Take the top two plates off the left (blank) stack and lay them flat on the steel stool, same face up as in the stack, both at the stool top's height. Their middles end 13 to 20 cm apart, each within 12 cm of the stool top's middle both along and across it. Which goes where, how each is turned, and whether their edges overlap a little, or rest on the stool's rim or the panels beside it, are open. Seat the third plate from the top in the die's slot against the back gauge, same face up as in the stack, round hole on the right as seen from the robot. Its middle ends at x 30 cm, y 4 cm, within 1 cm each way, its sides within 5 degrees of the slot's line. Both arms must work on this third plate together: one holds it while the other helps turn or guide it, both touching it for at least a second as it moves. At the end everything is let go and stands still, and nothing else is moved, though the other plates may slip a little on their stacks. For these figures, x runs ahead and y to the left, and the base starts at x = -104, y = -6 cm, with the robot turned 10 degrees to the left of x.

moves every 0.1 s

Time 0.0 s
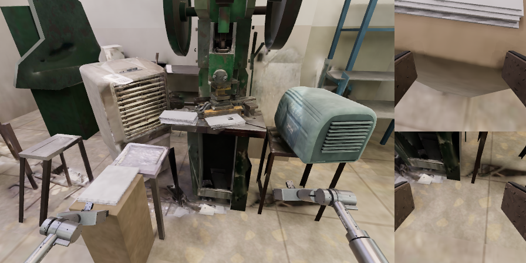C528 R602671415500569572600500500078e608629270 L385683396498571571600500503078e385630252 E500528

L501497502500501501500e498500501 B500500499
R503499501 L499485509503503506500e493499505
R503499501 L502473515505506511500e488498509
R503499501 L506462521506508516500e482496514
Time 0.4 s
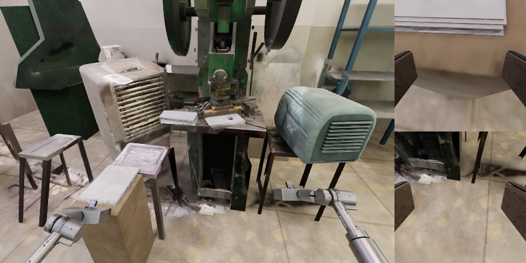C528 R601671415500569572600500500078e608629270 L388680398497570571600507498078e383630253 E500528

R502499501 L512452524508511520500e477494519
L517444524510513524500e473491521
L524440521512514527500e471489523
L531437516513515528500e470486524
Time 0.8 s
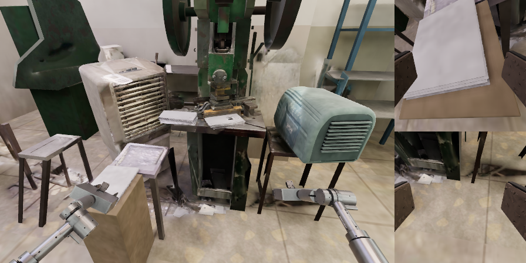C528 R601671415500569572600500500078e608629270 L399655408489555583586547480078e371626262 E500528

L538437510515515529500e469484526
L544439502517516529500e468481526
L548445491517516528500e469479524
L549453482518516527500e471477523
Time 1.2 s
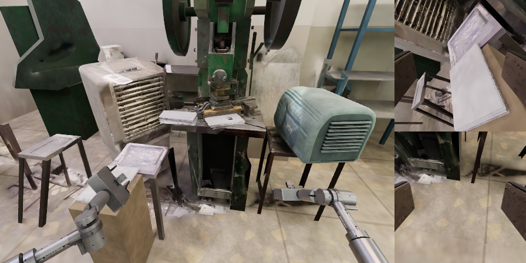C528 R601671415500569572600500500078e608629270 L419633406492530595552583479078e358618273 E500528

L550462474518517525500e472476521
L547471466517517522500e474476519
L542480460516516520500e476476517
L536487458514515517500e479477515
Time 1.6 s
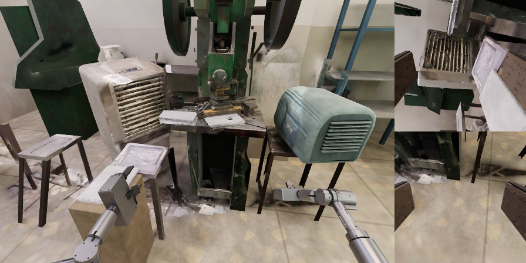C528 R601671415500569572600500500078e608629270 L438624393508509599521597490078e349609280 E500528

L529492459511514514500e481479513
L522496462509513511500e484481510
L516498468508511508500e487484507
L510498476506507506500e491489505
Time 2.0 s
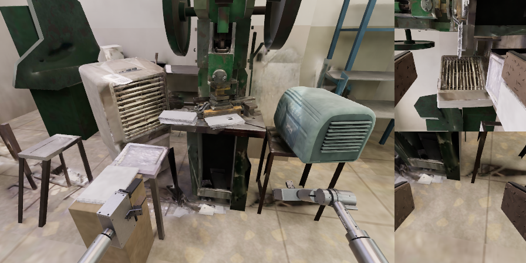C528 R601671415500569572600500500078e608629270 L449624375527498596501600501078e342601284 E500528

L505497486504504503500e495493503
L502496496e497496502
L501495500
L501494501
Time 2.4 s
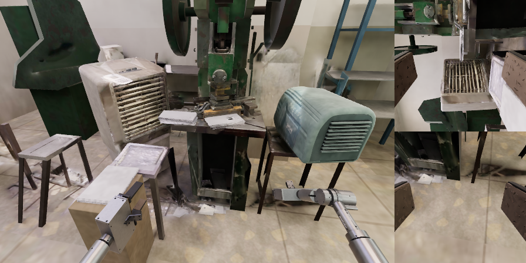C528 R601671415500569572600500500078e608629270 L449624372530497595499600504078e341600285 E500528

L500495501
L500495501
L501495501
L500497500
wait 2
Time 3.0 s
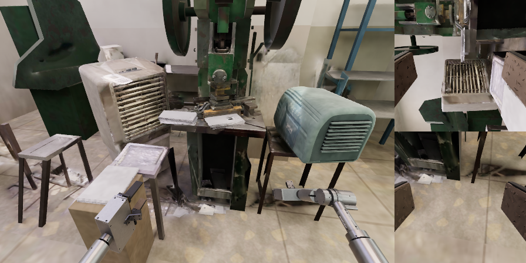C528 R602671415500569572600500500078e607629270 L450623372530496595499600504078e341600285 E500528

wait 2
R498500500e499500501
R491498502500501503500e497500503
R482496505500502506500e495499507
R473493508499503507500e492499511
R465490509499504509500e488498514
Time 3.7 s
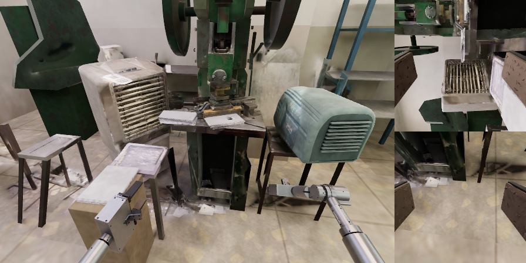C528 R593668418497569572599509495078e605628274 L450623372530496595499600504078e341600285 E500528

R458486511499504511500e486497516
R451484511498505513500e484496518
R445481511498506514500e482495520
R441477510498506514500e481494520
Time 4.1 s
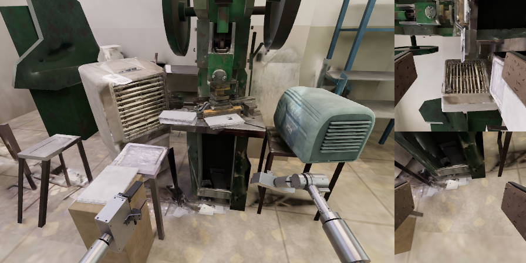C528 R572661422489570570595529485078e598626281 L450623372530496595499600504078e341600285 E500528

R438474508497506515500e479492521
R436472506497507516500e477491522
R434469504496507516500e476489522
R433467501495507515500e475487523
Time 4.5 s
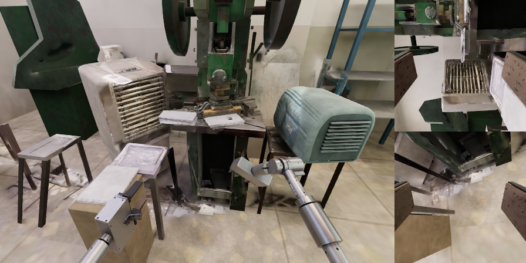C528 R544649424480571567582550472078e588622290 L450623372530496595499600504078e341600285 E500528

R433465499496508514500e475486521
R434464496496508514500e475485519
R437464492495507513500e475484518
R440464490495507512500e475483517
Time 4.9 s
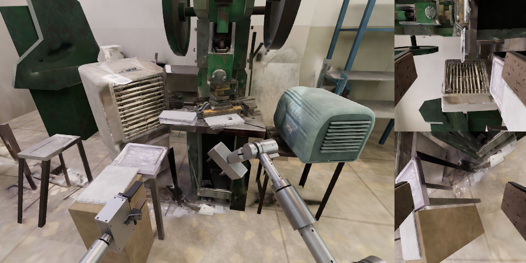C528 R520636422474571565568561460078e579616298 L450623372530496595499600504078e341600285 E500528

R443464488495508512500e475483515
R447465486496508511500e477483513
R452467485496508510500e478484511
R456469484496507509500e479484510
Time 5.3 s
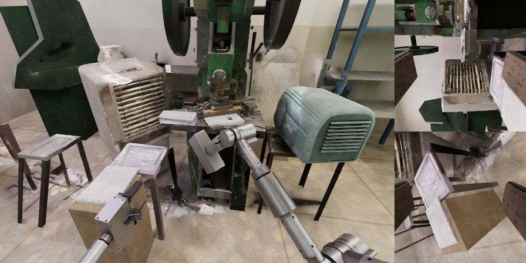C528 R495620415470571563548569446078e568609304 L450623372530496595499600504078e341600285 E500528

R461471484497507508500e481485509
R466474485497506507500e483486507
R471477486498505505500e485487506
R476481488498505504500e487489504
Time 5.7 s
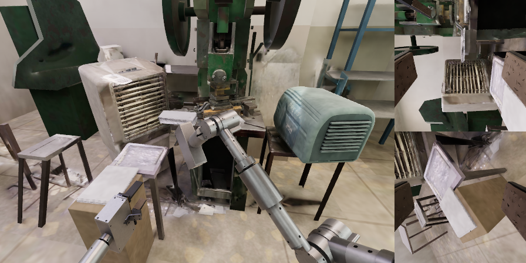C528 R481609409469571563536570438078e561603307 L450623372530496595499600504078e341600285 E500528

R482485490498504504500e490492503
R487489492499503503500e494495502
R493495496e497497501
R497498498e499500500
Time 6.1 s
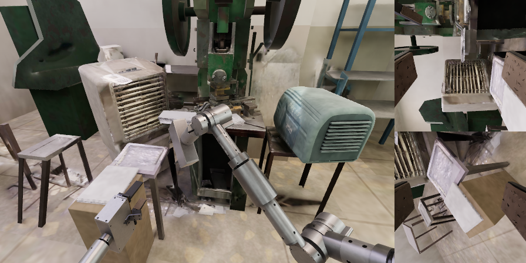C528 R476605406469571563531570436078e558600308 L450623372530496595499600504078e341600285 E500528

hold
hold
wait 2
E500569
E500569
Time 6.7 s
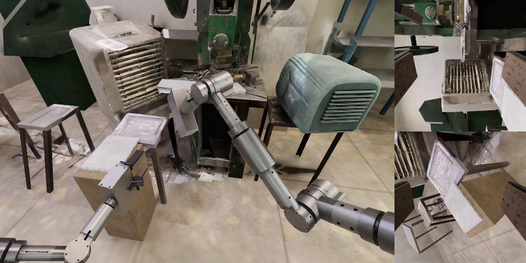C537 R477602407469571563531570436078e559597309 L451620374530496595500600504078e342597287 E500538

E500524
hold
hold
B505498501
B510496502
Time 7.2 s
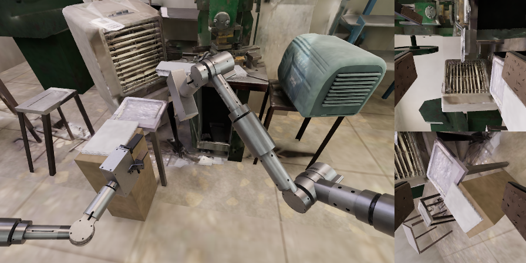C542 R480604406469571563531570436078e562599308 L453621372530496595500600504078e345598285 E500542

B514495503
B517493504
B518493504
B518493504
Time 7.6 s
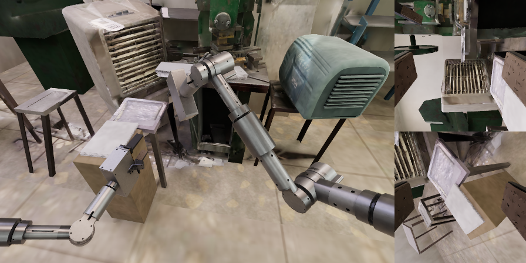C542 R477606402468571562532570437078e560601305 L451624368528496596499600504078e343601279 E500542

B518493504
B517493504
B517493504
B517493504
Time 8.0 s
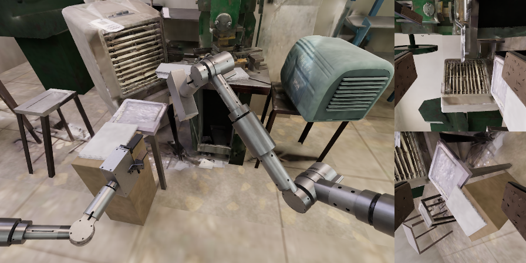C542 R479605404469571563531570436078e561600305 L453623370530496595499600504078e344600283 E500542

B518493505
B518493505
B518493505
B518493504
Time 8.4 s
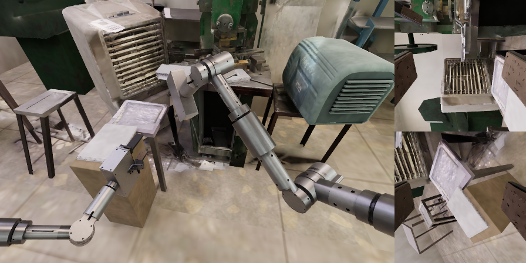C541 R473601406468571563531570436078e555596308 L446618372530496595499600504078e337595285 E500542

B518493504
B518494504
B517494504
B517493504
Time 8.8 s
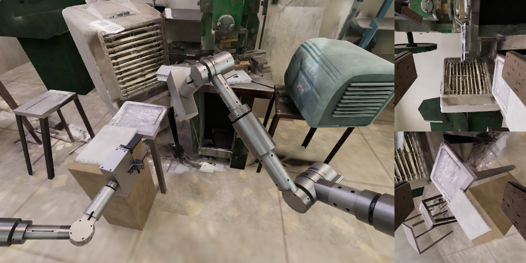C542 R475601403469571563531570436078e557596305 L448619369530496595500600504078e339596283 E500542

B517493505
B518493505
B518493504
B518493504
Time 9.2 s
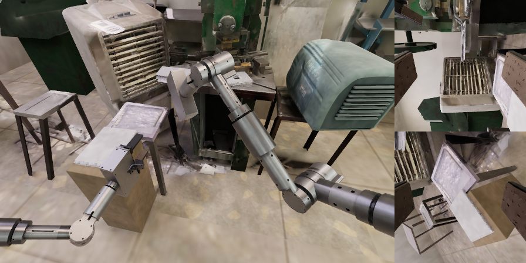C542 R475606401468571563531570436078e557601303 L448623367530496595499600504078e340600280 E500542

B518493504
B517493504
B517493504
B517493505
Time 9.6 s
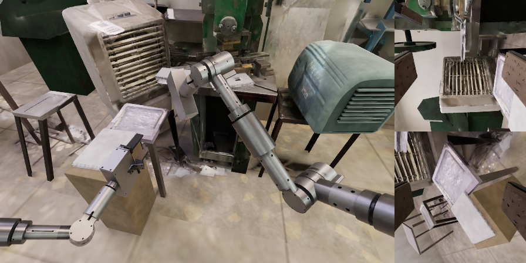C542 R474603405469571563531570436078e556598306 L447621371531496595500600504078e338598285 E500542

B518493505
B518493504
B518493504
B518493504
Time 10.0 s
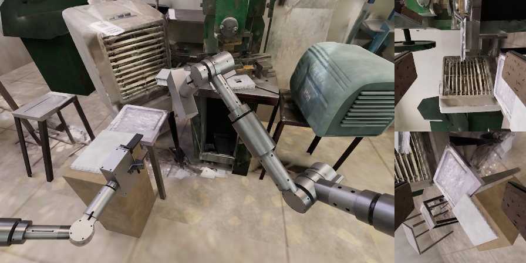C541 R476603406468571563532570436078e559598308 L450620371529496596499600504078e342597283 E500542

B518493504
B518493505
B517493505
B517493505
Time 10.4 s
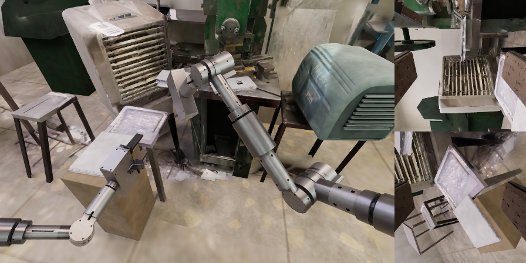C542 R477606405468571563532570436078e559600307 L450623371529496595499600504078e342600283 E500542

B517493504
B518493504
B518493504
B518493504
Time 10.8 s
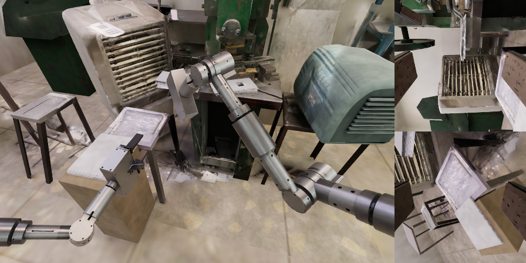C542 R477603405468571563532570436078e560598308 L450621371529496596499600504078e343598282 E500542

B518494504
B517494504
B517493505
B517493505
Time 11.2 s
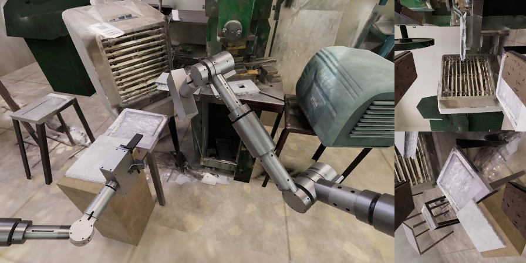C542 R479603404469571563531570436078e560598305 L452621370530496595500600504078e343598284 E500542

B518493504
B518493504
B518493504
B518493504
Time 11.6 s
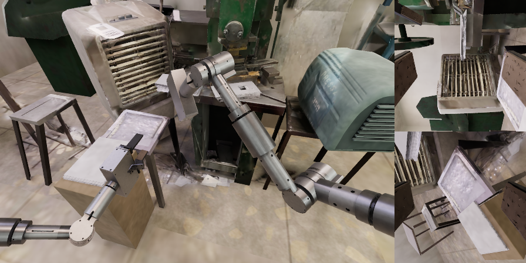C541 R475604402469571563531570436078e556599303 L448621369531496595500600504078e339598283 E500542

B517493504
B517493505
B517493505
B518493504
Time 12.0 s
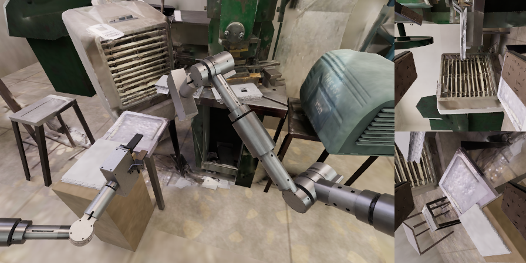C542 R479603404467571562532570437078e562597307 L453620370528496596499600504078e346597281 E500542

B518493504
B518493504
B518493505
B517493505
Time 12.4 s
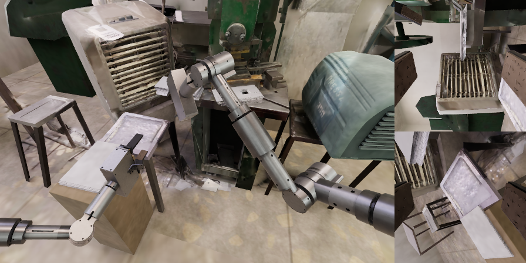C542 R475603404468571563532570436078e558598306 L449620370529496595499600504078e341597283 E500542

B517493504
B517493504
B517493504
B518493505
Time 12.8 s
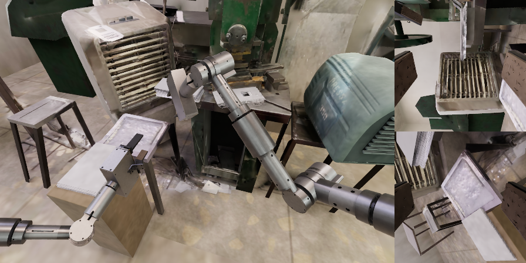C542 R477604406468571563532570436078e560598309 L451621372529496596499600504078e343598284 E500542

B518493505
B518493504
B518493504
B517493504
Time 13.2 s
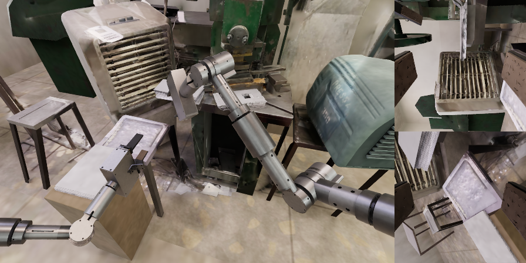C542 R479606403468571563532570436078e562601306 L453623369529496596499600504078e345600281 E500542

B517493504
B517493505
B518493504
B518493504
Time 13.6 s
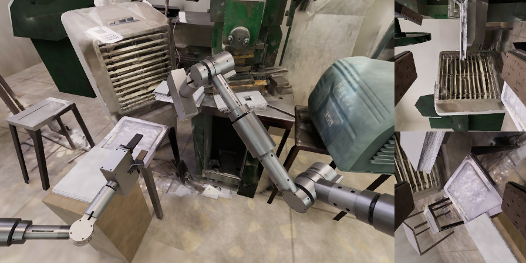C541 R476603405468571563532570436078e559598307 L450621371529496596499600504078e342598283 E500542

B518493504
B518493505
B517493505
B517493504
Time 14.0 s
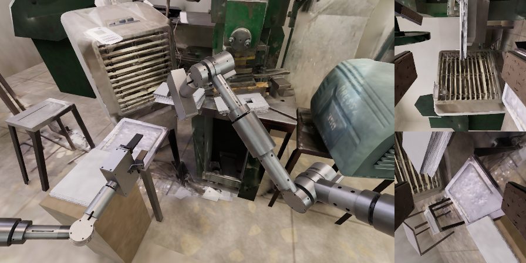C542 R476604401468571563532570436078e559599303 L450622367529496596499600504078e342599279 E500542

B517493504
B517493504
B518493504
B518493504
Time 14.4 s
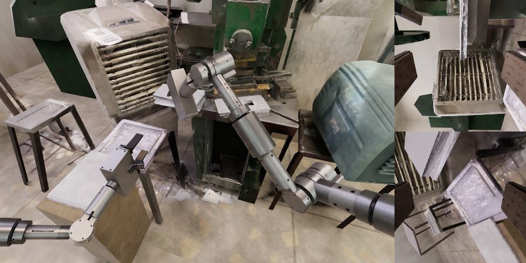C542 R480606402469571563531570436078e562601303 L453624368530496595499600504078e345601281 E500542

B518493505
B518493505
B517493504
B517493504
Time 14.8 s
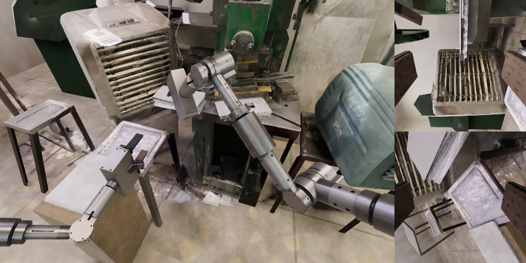C542 R476606409470571563530570436078e556601309 L448624376532496595500600504078e338601291 E500542

B517493504
B517493504
B518493505
B518493505
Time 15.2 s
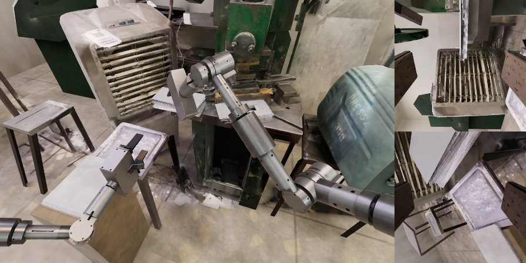C542 R478602400468571563532570436078e560597303 L451619366529496595499600504078e343596279 E500542

B518493504
B518493504
B517493504
B517493504
